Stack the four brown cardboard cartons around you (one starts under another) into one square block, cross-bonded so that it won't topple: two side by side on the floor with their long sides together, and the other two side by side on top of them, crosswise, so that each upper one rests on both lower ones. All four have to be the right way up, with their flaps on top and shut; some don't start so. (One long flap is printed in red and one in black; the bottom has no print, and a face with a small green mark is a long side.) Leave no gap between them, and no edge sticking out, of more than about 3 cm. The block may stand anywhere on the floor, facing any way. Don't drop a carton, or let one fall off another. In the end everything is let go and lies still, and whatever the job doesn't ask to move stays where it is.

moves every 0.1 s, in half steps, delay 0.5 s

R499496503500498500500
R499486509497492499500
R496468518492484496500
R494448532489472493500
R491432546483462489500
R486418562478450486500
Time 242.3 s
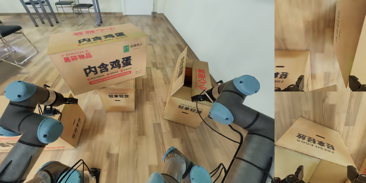C547 R597639360498588547400500495088 L392640355498588548400499496087

R481408579475440483500
R472406595473432482500
R463408606472426480500
R452416618469420479500
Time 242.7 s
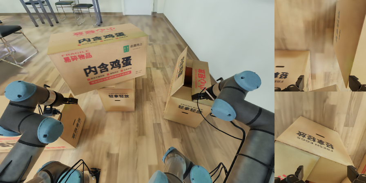C547 R596634362496590544401502487088 L392640355498588548400499496087

R440428625469416479500
R428442629469414479500
R417458626471414478500
R409472621472416480500
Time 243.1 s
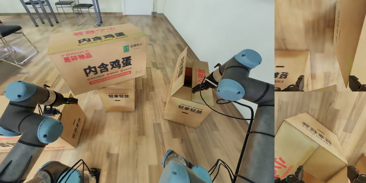C547 R594623372493594533407506463088 L392640355498588548400499496087

R405486611474422481500
R405496599477428483500
R412506582480438486500
R423510565483450487500
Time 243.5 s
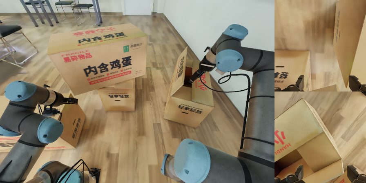C547 R587615387492598518426506433088 L392640355498588548400499496087

R442510546488462491500
R462508530492476494500
R478504516497486497500
R488502508497492499500
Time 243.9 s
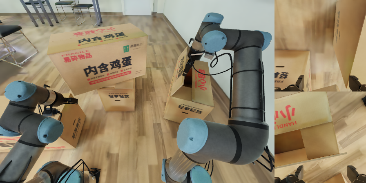C547 R576613400496600505452503412088 L392640355498588548400499496087

R495502504
hold
hold
hold
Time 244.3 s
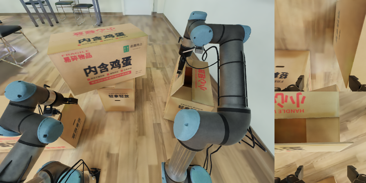C547 R569614405499600500465500406088 L392640355498588548400499496087

hold
hold
hold
R500512500
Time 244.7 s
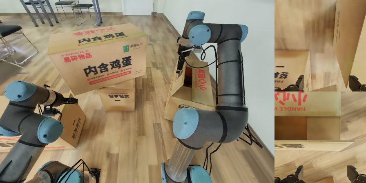C547 R569614406499600500467500406088 L392640355498588548400499496087

R500524500
R501534502
R500540500
R502544499
R502546499
R502536499
R502536499
R502538499
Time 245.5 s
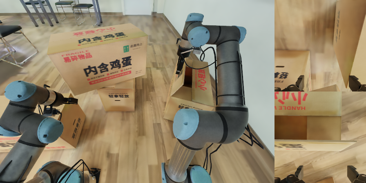C547 R569617406500600500467499406088 L392640355498588548400499496087

R502542499
R501544497
R501546497
R501548497
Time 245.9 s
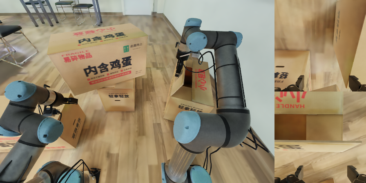C547 R569622406500600500467499405088 L392640355498588548400499496087

R502536499
R513528495
R525518491
R534512488
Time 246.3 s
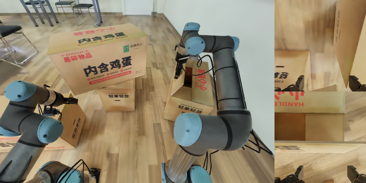C547 R569627406500600500467499405088 L392640355498588548400499496087

R541508484
R545508482
R545506482
R545510482
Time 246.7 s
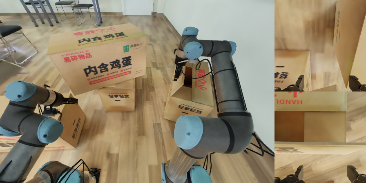C547 R569632406500600500467499405088 L392640355498588548400499496087

R545514484
R545516484
R543520485
R543520483
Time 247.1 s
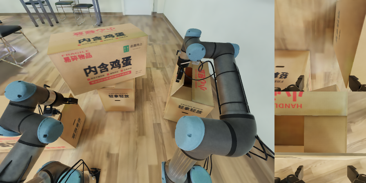C547 R574633404500600500467499405088 L392640355498588548400499496087

R541520484
R541524484
R539526484
R538530487
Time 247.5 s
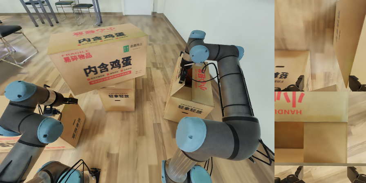C547 R579635402500600500467499405088 L392640355498588548400499496087

R538532487
R536532487
R535532486
R531534487
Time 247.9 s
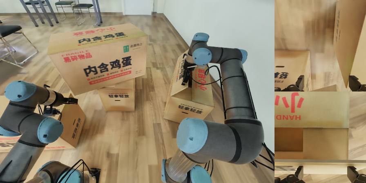C547 R584637401500600500467499405088 L392640355498588548400499496087

R530536488
R526540489
R526542489
R525542491
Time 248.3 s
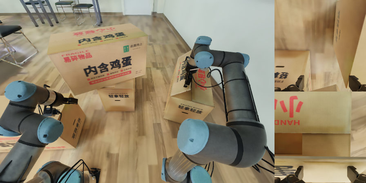C547 R589641399500600500467499405088 L392640355498588548400499496087

R525542491
R521542493
R516544492
R514546493
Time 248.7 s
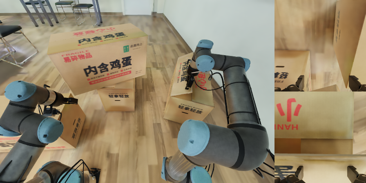C547 R592646398500600500467499405088 L392640355498588548400499496087

R513548493
R511548494
R511548494
R508536497
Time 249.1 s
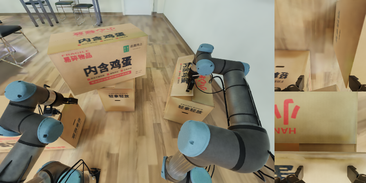C547 R594651397500600500467499405088 L392640355498588548400499496087

R506524498
R504506499
R504492499
R501454497
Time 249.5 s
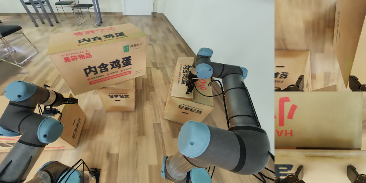C547 R596657397499600500467499405088 L392640355498588548400499496087

R501420497
R502392499
R502374499
R502400499
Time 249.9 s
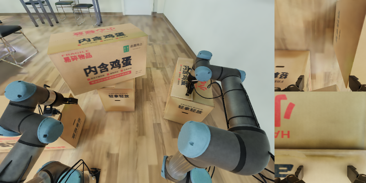C547 R596659396499600500467499405088 L392640355498588548400499496087

R502430499
R501460497
R501480497
R500492500
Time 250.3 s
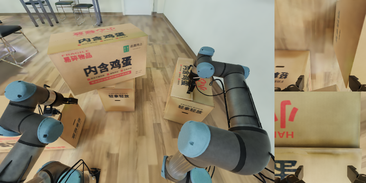C547 R596650396500600500467500405088 L392640355498588548400499496087

hold
R500506500
R500508500
R500508500
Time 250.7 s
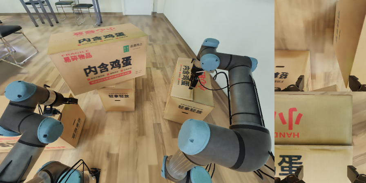C547 R596641396500600500467500405088 L392640355498588548400499496087

R500508500
hold
hold
hold
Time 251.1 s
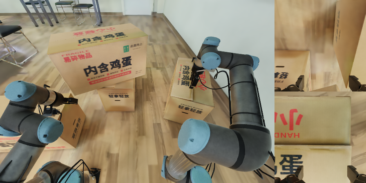C547 R597640396500600500467500406088 L392640355498588548400499496087

hold
hold
hold
R515500505503502501500
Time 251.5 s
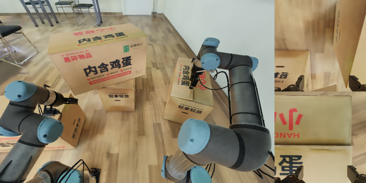C547 R597641396500600500467500406088 L392640355498588548400499496087

R553506519508504510500
R612514537519506519500
R685522552533508527500
R757526556545510533500
R719522544539508527500
R760516530548510523500
R787508508554510515500
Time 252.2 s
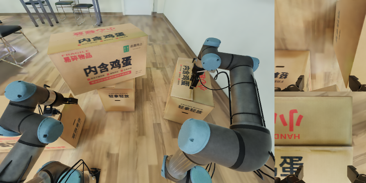C547 R600641397498600502466501406088 L392640355498588548400499496087

R733506499546508509500
R748500481548508504500
R730496468547508501500
R696494466539508497500
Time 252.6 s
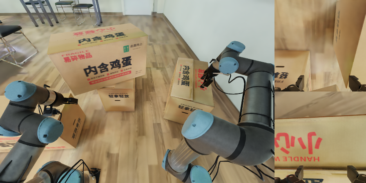C547 R626644404486597518462512408088 L392640355498588548400499496087

R642496469529506498500
R588498480516504498500
R547502488508502499500
R523504494
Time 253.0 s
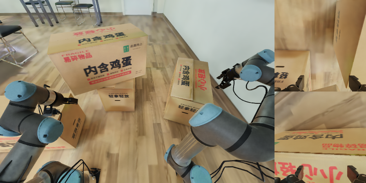C547 R656644403483591538458528414088 L392640355498588548400499496087

R512504498
R506504500
R503504501
hold
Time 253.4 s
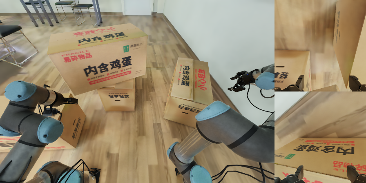C547 R673643400485586549456538419088 L392640355498588548400499496087

hold
R505530515503496501500
R519604548508486506500
R529708589515474514500
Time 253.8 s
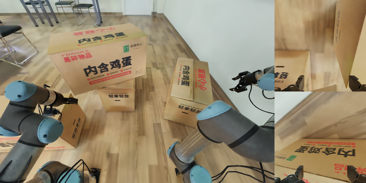C547 R674643399485586549456539419088 L392640355498588548400499496087

R526694582515476512500
R518770600521468518500
R507710574517476513500
R489762578522470515500
